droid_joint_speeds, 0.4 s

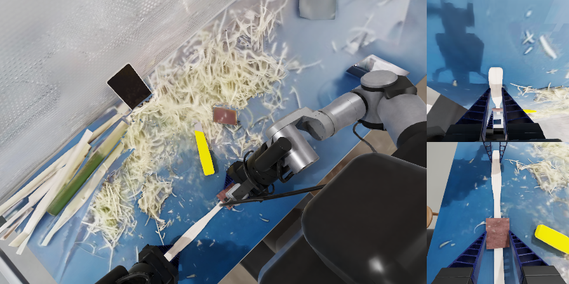R joints -36 -38 55 -129 -49 69 -102, 212 52 15, 1 63 -78, 100 0 1, 51. L joints 3 97 -24 -123 103 45 -17, 211 281 12, 0 -38 -93, 100 -1 0, 26. Camera 231 95 979, 13 -11 -98, -69 -72 -1

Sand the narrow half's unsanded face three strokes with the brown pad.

[0.08, -0.18, -0.06, -0.07, -0.10, -0.08, -0.10, 0.91, 0.00, 0.00, 0.00, 0.00, 0.00, 0.00, 0.00, 1.00]
